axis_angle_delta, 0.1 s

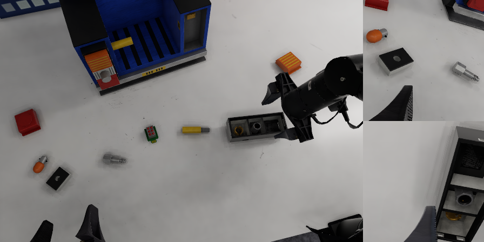R 279 -196 87, 12 24 -96, -99 -3 -13, 75. L 166 265 114, 90 -15 -41, 1 -93 36, 100. Camera 91 66 683, 36 -9 -93, -24 -97 0

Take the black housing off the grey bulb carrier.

right position: 0.1 0.7 -0.5; rotation: 0.18 0.65 -0.74 5.8; gripper: 7.4
